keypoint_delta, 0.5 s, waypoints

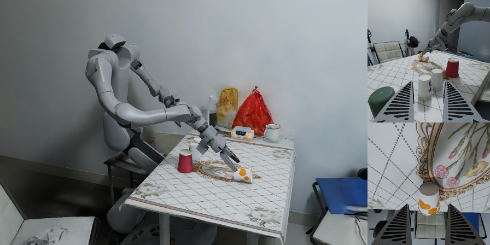R 263 792 1551, 68 71 -19, 26 1 97, 91. L 13 731 1979, 44 31 -84, -89 0 -46, 74. Camera 878, 0 34 94, 100 0 0

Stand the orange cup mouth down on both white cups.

R528552493501501505499500496 L500500500496500498504500502
